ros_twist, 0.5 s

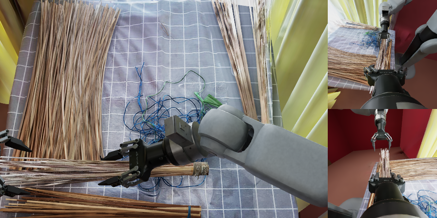R 378 202 104, -14 86 -48, 99 9 -13, 51. L 357 343 162, 0 -60 -80, -98 -17 12, 95. Camera 98 59 995, 44 1 -90, 3 -100 0

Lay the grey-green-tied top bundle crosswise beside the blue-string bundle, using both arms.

right_twist: {linear: {x: -0.022, y: 0.007, z: -0.003}, angular: {x: 0.01, y: 0.01, z: 0.06}}
right_gripper: {position: 0.010}
left_twist: {linear: {x: -0.005, y: -0.001, z: -0.004}, angular: {x: 0.02, y: 0.01, z: -0.05}}
left_gripper: {position: 0.094}
